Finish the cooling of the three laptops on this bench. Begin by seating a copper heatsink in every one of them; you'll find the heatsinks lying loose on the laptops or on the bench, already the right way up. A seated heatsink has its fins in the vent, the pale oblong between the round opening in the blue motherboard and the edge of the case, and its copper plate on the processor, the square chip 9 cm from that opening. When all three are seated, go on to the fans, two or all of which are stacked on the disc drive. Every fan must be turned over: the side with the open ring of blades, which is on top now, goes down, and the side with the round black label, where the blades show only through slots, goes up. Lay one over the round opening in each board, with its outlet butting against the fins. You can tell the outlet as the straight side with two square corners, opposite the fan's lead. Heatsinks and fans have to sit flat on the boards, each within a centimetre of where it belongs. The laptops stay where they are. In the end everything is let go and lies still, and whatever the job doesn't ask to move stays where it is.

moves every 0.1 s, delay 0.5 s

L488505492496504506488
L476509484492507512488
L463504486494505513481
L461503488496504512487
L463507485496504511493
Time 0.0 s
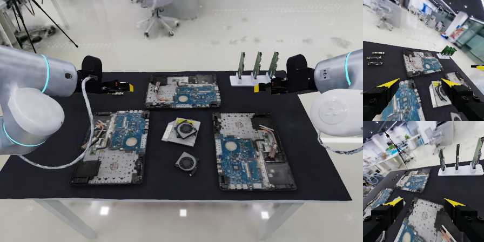C548 R570627398448566554586541532084e638530273 L445623399554564555584461464085e356542273

L475503493498502506500
L477505493497502506487
L474513486495504508488
L469515485495504510494
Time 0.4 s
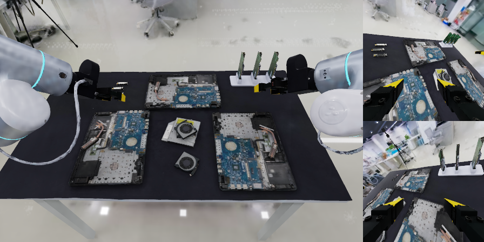C548 R570627398448566554586541532084e638530273 L438628392548577542586469459065e357538268

L478508492497502506500
L481509494497503507487
L478518488494506510487
L479516491495505509493
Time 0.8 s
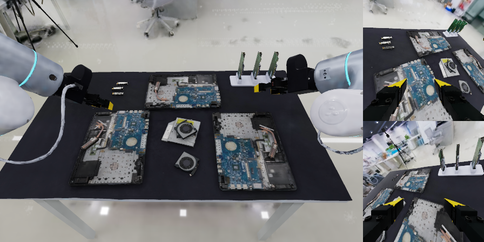C548 R570627398448566554586541532084e638530273 L427633385541585533586477454050e357534263

L481517494495505510500
L485520493493506512500
L491515496495504509500
L494512500495505508500
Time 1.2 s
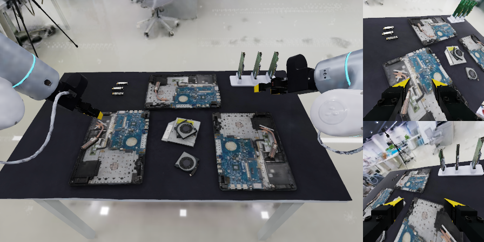C548 R570627398448566554586541532084e638530273 L419639380532592524585484450038e357533261

L494513498494506509500
L496511501495505509500
L499506502498503505500
L500505502497504507500
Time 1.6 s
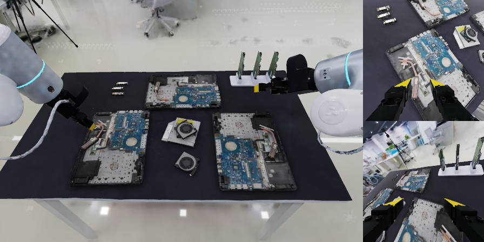C548 R570627398448566554586541532084e638530273 L412647377519597515583492445038e359533264

L497507499494506510500
L501505502495506509500
L503503505498503504500
L502505503
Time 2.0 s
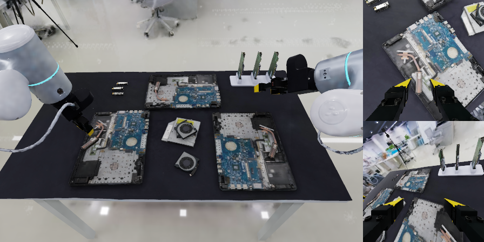C548 R570627398448566554586541532084e638530273 L410651375509599507580497440038e362533268

L499507501
L499508500
L499506500
L499504500
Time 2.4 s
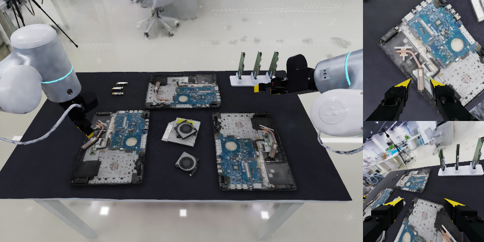C548 R570627398448566554586541532084e638530273 L409653375499600501576501435038e365533272

L499502500
hold
hold
hold
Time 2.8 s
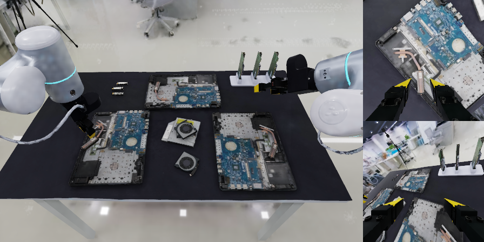C548 R570627398448566554586541532084e638530273 L409655375499600500576501435038e366534274

hold
R502502492496504498489 L500513503500497499500
R504505484492507496489 L501527506500493498500
R503505476491507494484 L500531501499495499500
R504505473491507494489 L499528497
R504507470491506494484 L500517498
R504508469491507494489 L501510498
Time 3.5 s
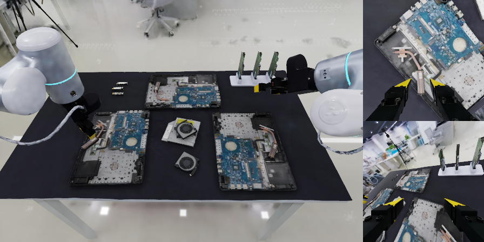C548 R571628398450568554587542528079e636527272 L409656376499600501577501436038e366535275

R505510469491508494484 L501504499499501500462
R505511468490507494489 L501501499499501500462
R505513471490507494485 L501495500500500500478
R504513475491508494489 L501490499500500500481
